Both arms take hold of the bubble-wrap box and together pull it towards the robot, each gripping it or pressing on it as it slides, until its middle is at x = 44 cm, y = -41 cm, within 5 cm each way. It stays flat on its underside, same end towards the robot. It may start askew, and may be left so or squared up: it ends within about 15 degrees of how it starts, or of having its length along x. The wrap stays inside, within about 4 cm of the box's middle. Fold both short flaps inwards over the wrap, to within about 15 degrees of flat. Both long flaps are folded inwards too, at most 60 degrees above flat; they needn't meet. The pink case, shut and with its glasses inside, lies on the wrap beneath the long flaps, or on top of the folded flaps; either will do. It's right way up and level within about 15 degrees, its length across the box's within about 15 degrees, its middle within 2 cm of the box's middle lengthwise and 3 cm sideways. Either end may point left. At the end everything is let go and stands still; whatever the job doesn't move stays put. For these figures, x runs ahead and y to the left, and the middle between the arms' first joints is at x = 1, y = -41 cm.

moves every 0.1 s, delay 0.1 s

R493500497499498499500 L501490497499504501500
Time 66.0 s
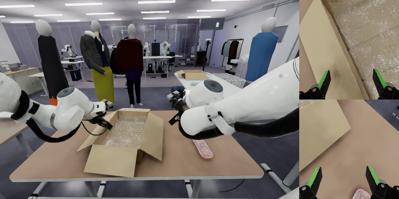C525 R533602401478579557578480559085e585506268 L426616404518587545586509450084e378506283

R487500494498495499500 L501480495499508501500
R470499487495489497500 L503467488497516502500
R460500482492485496500 L504464482496523503500
R450500478490482496500 L506476478494528503500
R449502478490481495500 L505490478494530503500
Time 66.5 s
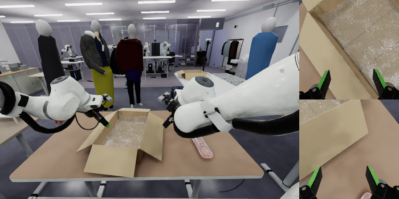C525 R519602394473585546565481573085e586506270 L428604399524590536568511428084e370507276

R448503478490481495500 L505502478494530503500
R446502477490481495500 L506499479495530503500
R447503477490480495500 L506499478494530504500
R448505477490480495500 L505502478494530504500
R453506481491483496500 L505505482495527503500
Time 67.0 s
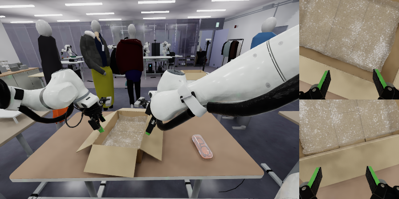C525 R492604381470593520533491594085e581506281 L430604386530595511518505402084e363508277

R458506484492485496500 L504506485496523503500
R473504490494490497500 L503504490497515502500
R482502493496494498500 L502502494498509501500
R494500498 L500501498500504500500
R498500498
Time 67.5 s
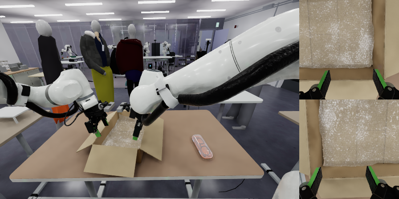C525 R477607375473596504514500599085e572507290 L431606380528596497488500401084e363508281

hold
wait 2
R501509499 L500509499
R501518498 L500518498
R501529497 L500529497
R500532496 L500532497
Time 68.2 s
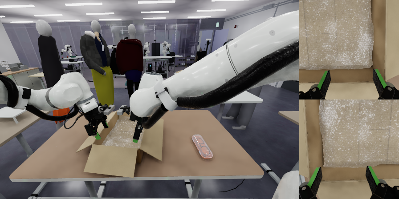C525 R477611374473596503514500599085e571507290 L431611379528596497487500401084e363508282

R503520491 L496521494
R506507488 L493508490
R515497485500499501500 L504498486499499500500
R523499486500498501500 L515499483499498501500
R532501485500497501500 L529501481500497501500
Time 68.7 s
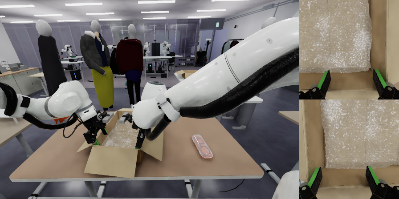C525 R481618369473596503513500599085e573507288 L431618374528596496488500401084e363508281

R536502484500496500500 L533501480501496500500
R537501483500496500500 L534501477500496499500
R536501483500496500500 L534500478500496500500
R535501484500497500500 L533500479500496500500
R535501484500497500500 L532500480500496500500
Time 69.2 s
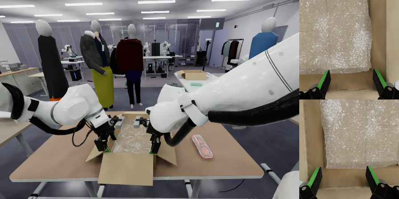C525 R498618361472596502506500600085e584505278 L448618363528596498494500400084e364508280

R526500488 L523501485
R518500493500498500500 L515501492
R507501498 L506501498
R503501500 L504500501
R498499503 L504498505
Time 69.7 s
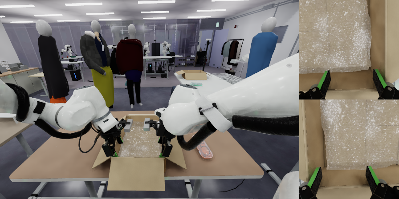C525 R507618357471596501503499600085e591506271 L457618357528596499497500400084e366507280

R495497506 L507497507
R495497506 L506498505
R498499502 L503500501
R501501500
hold
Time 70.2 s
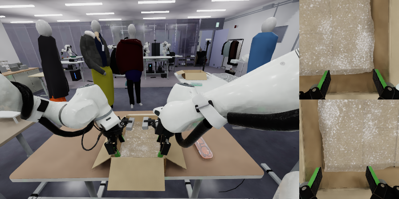C525 R505617359472596501503500600085e590506271 L459617359528596499497500400084e368507281

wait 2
R502490501500501499500 L500491500501499500500
R504480501500502499500 L501483499502499501500
R511466502499507500500 L502468495506499502500
R518462503499511500500 L504460493509499503500
R532478508499519499500 L509469482515498505500
R540495510499525498500 L513484473519496507500
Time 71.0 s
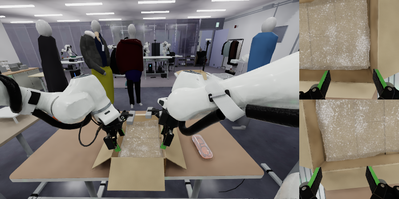C525 R511605360472596504517501599085e594508264 L461604357526596509498510401084e363509272

R547509513500528498500 L519498464525495507500
R546508512500530499500 L521500462528495507500
R547507512500530499500 L520501461529495508500
R547508513500530498500 L522500461528495508500
R547509513500530498500 L523503464528495507500
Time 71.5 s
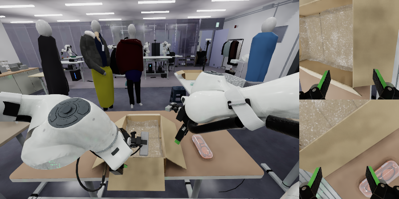C525 R535607367480597516565502576085e594511252 L471602337512584552501553415084e363516251

R547510513499530498500 L524506466529496507500
R547514513499530499500 L526521473529496505500
R547517514499530498500 L526529480527497503500
R527512508500517498500 L518523491517499501500
R521511507500514499500 L515522495514499500500
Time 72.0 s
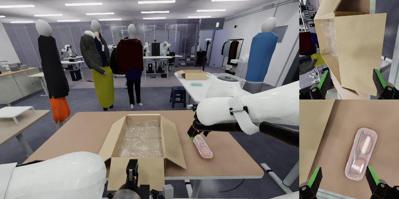C525 R559614373492597522595501531085e586512249 L482611322502551586498586449084e378526233

R523511507500519500500 L514524496513500499500
R527513507500516499500 L513526496513500500500
R516509506500509499500 L511517499509500500500
R503502502500503500500 L505503499
R502501501 L501501499
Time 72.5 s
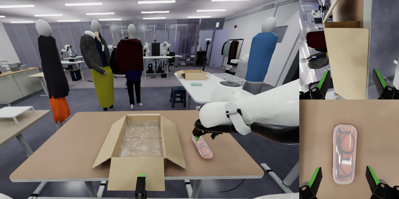C525 R569618376498597523600500508085e581510253 L488620321502534594499594466084e391537222

hold
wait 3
R499510503
R499519505500501500500
R499532508500502500500
R499537509500502500500
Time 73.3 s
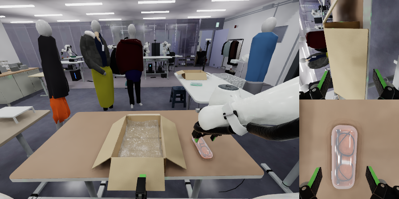C525 R569624377498597522600500508085e581509257 L488621321502534594499594466084e391537223

R499530507
R499520505500501500500
R500505502
hold
hold
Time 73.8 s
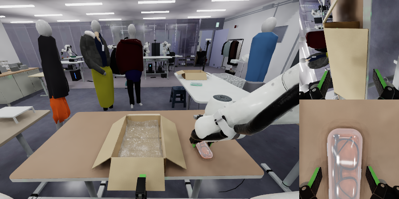C525 R568635380499598522600500506085e580506270 L488621321502534594499594466084e391537223

hold
hold
R500500500500501500460
R500501500500501500460
R500500500500500500460
R500500500500500500460
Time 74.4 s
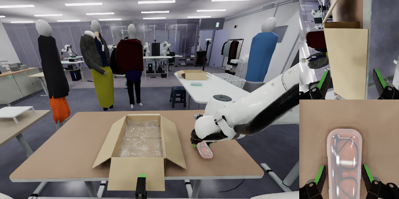C525 R568634380499598522600500505067e579506270 L488621321502534594499594466084e391537223

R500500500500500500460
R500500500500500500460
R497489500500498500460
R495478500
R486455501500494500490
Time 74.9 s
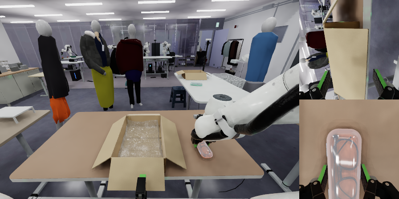C525 R568632380499597522600500507062e580506268 L488621321502534594499594466084e391537223

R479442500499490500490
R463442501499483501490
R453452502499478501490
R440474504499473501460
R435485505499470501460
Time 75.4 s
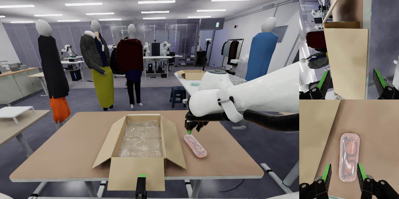C525 R551607381493597522593498536048e583509256 L488621321502534594499594466084e391537223

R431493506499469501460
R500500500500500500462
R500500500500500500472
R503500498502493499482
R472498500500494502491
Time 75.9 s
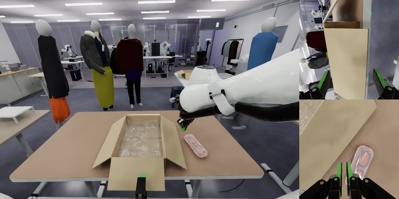C525 R537604382489597519580498559004e584508262 L488621321502534594499594466084e391537223

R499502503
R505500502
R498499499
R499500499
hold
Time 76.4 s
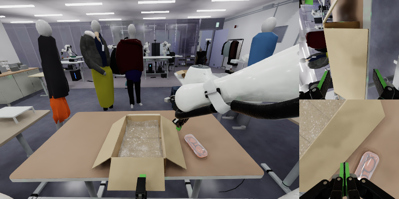C525 R534604382488597519579498561000e584507264 L488621321502534594499594466084e391537223

hold
hold
R508503498500504500540
R517506497500507500540
R528511495501511500540
R533513495501513501540
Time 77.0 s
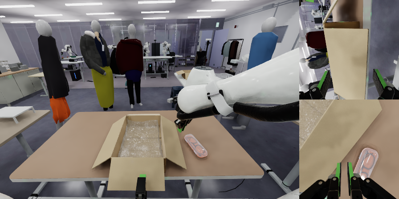C525 R538606381488597519583499555017e585508262 L488621321502534594499594466084e391537223

R535517494501513501540
R533518495501513501540
R530520495501512500540
R529521495501511500535
R522516497501508500527
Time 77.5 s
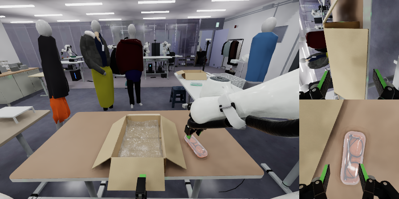C525 R555615378491597523594500534062e585509256 L488621321502534594499594466084e391537223

R515511498501505500517
R505504500501503499508
R502501500
hold
hold
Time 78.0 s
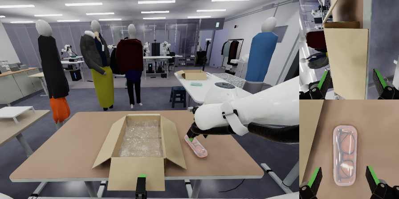C525 R560619377493597524596500527084e584509256 L488621321502534594499594466084e391537223

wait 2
R501509502
R500519504
R499532508
R498537511
R499529509
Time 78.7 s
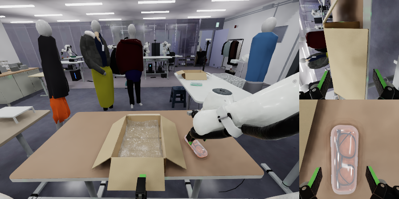C525 R560628379494597524596500527084e583507262 L488621321502534594499594466084e391537223

R499519507
R499506503
R500502501
hold
hold
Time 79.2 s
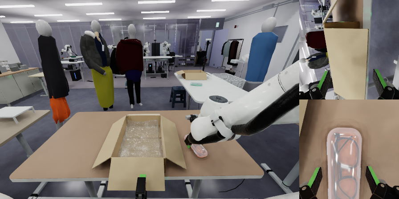C525 R560634381494597524596499527084e581506272 L488621321502534594499594466084e391537223

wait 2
R500500501500500500460
R500501500500500500460
R500500500500500500460
R500500500500500500460
R500500500500500500460
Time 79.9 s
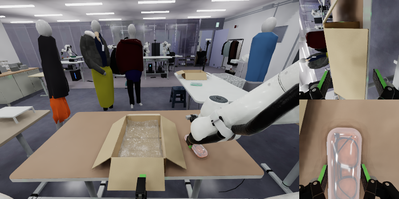C525 R560634381494597524596499527062e581506272 L488621321502534594499594466084e391537223

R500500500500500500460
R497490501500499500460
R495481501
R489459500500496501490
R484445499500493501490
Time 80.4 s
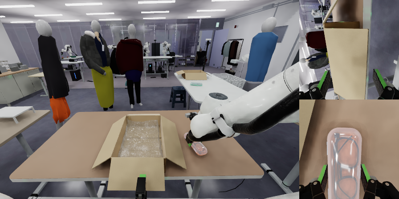C525 R559629382493597525596499529062e582506269 L488621321502534594499594466084e391537223

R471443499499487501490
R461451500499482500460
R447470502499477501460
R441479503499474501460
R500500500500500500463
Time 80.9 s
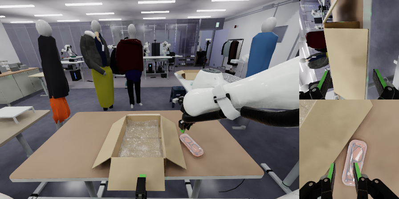C525 R539606382486596522582499558031e586508260 L488621321502534594499594466084e391537223

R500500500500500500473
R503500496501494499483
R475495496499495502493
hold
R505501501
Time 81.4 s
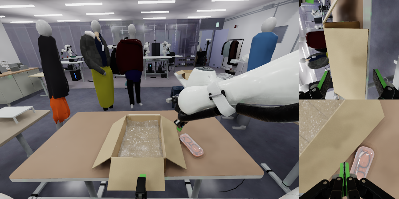C525 R536605382485597521579499562000e586507262 L488621321502534594499594466084e391537223

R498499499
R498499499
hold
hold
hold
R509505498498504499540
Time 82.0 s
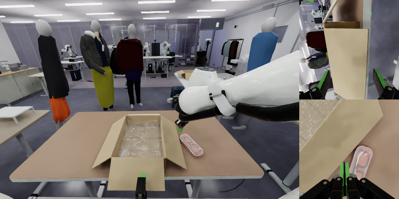C525 R536605382485597521579499562000e586507263 L488621321502534594499594466084e391537223

R517510498496508498540
R527516499495511497540
R528519500495512497540
R527523499495512496540
R525524499495511497540
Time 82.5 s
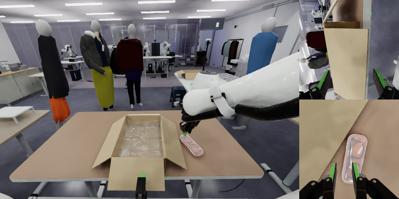C525 R547612381491598515588501547035e584507264 L488621321502534594499594466084e391537223

R518520500496508497540
R514516502497506498535
R506508502499503499526
R502503501500501500517
R500500501501500500508
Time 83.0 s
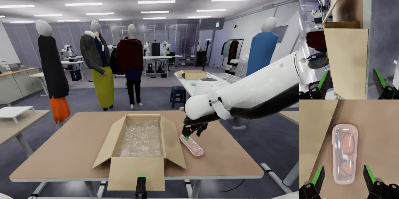C525 R554620380496599510593500536080e583506269 L488621321502534594499594466084e391537223

hold
hold
hold
hold
R500510502
R500520503
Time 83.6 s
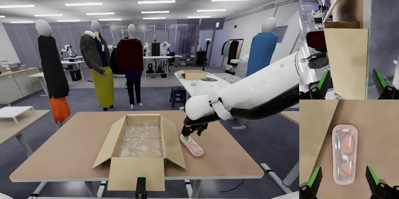C525 R554620380496599511593500536084e582506269 L488621321502534594499594466084e391537223

R499533505
R498537506
R499530505
R500520504501501500500
R500507502
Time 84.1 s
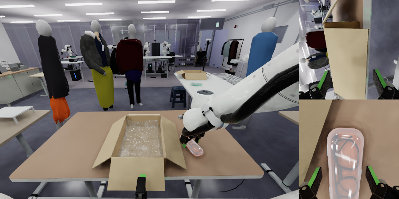C525 R554635382496599511593500536084e580505280 L488621321502534594499594466084e391537223

hold
hold
hold
hold
R501500501500500499460
R501500500500500499460
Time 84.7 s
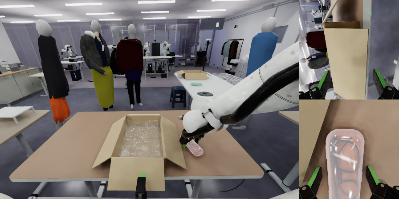C525 R554636382496599512593500536083e580505281 L488621321502534594499594466084e391537223

R500500500500500500460
R500500500500500500460
R500500500500500500460
R500500500500500500460
R500500500500500500460
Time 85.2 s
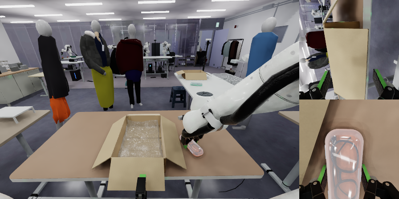C525 R554636382496599512594499535063e580505281 L488621321502534594499594466084e391537223

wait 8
R500497500
R500494500
R500486500
R500480499
R500479499
R500482499
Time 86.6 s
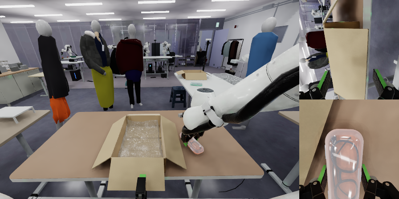C525 R554631382497599512593499535063e580505278 L488621321502534594499594466084e391537223

R499490500
R500496500
hold
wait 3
R498495500500499500490
R496491500
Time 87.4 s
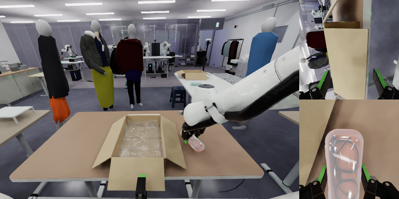C525 R554627382496599512593499536063e581506274 L488621321502534594499594466084e391537223

R491480499499497500490
R489473499499495500490
R482468500500492501490
R479468500500490500490
R471473499499487500490
